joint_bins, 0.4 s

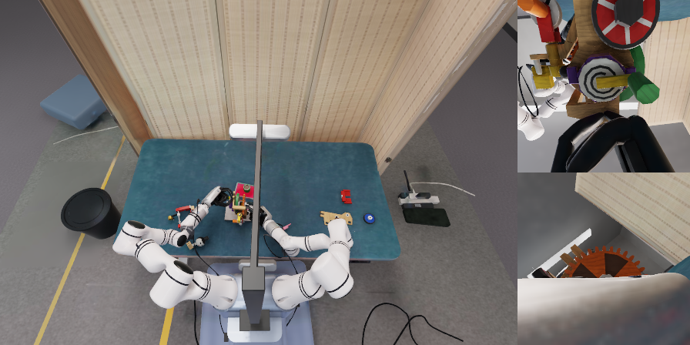R joints 47 -109 21 -91 -32 51 52, 407 41 143, 56 67 49, 70 -7 -71, 30, tips -25 95 122, -43 119 146, -35 73 84, -48 74 69, -61 80 56. L joints -41 -81 -10 -90 75 54 -36, 415 99 193, -7 -99 8, 100 -6 5, 0, tips 21 96 104, 51 105 132, 44 73 82, 57 75 69, 70 80 55. Camera -156 -2 1303, 54 -1 -84, -1 -100 1

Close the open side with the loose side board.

120 132 123 125 120 126 133 89 128 128 128 128 128 128 128 128 128 128 128 128 128 128 128 128 128 128 128 128 128 128 0 128 128 128 128 128 128 128 128 128 128 128 128 128 128 128
